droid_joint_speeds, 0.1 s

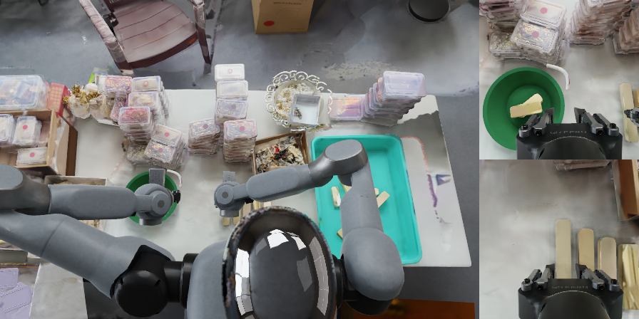R joints -5 83 -84 97 142 14 70, 288 79 31, 16 3 -99, -3 -100 -4, 35. L joints 120 26 -35 -138 -127 -4 -45, 291 268 171, 34 0 -94, 0 -100 0, 35. Camera -19 49 1329, 35 -1 -94, 0 -100 1

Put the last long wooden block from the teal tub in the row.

[0.14, -0.22, 0.21, 0.44, 0.03, 0.01, 0.31, 0.67, 0.00, 0.00, 0.00, 0.00, 0.00, 0.00, 0.00, 0.67]
